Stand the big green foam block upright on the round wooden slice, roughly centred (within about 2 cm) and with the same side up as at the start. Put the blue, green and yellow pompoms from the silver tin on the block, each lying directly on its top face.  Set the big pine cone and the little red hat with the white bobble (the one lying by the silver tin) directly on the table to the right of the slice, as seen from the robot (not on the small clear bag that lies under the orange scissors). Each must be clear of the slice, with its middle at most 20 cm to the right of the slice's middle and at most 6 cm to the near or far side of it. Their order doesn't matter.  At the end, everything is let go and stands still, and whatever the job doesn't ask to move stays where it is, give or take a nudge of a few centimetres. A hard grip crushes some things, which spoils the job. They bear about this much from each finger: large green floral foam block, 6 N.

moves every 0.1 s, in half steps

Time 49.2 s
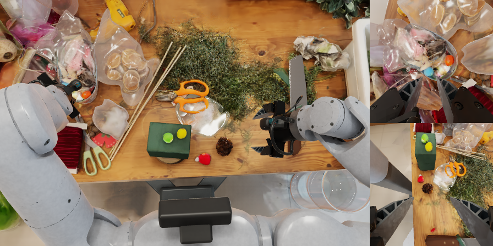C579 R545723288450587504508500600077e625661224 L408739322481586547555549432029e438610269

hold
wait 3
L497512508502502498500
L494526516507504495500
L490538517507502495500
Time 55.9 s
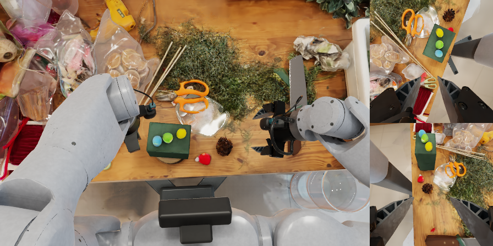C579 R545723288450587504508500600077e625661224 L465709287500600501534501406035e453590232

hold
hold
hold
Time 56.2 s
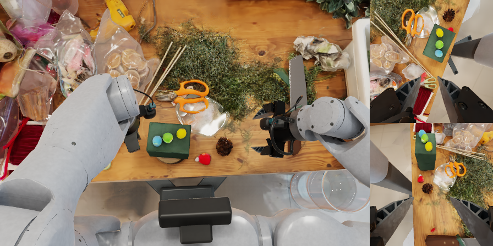C579 R545723288450587504508500600077e625661224 L465709287500600501534501406035e453590232

done
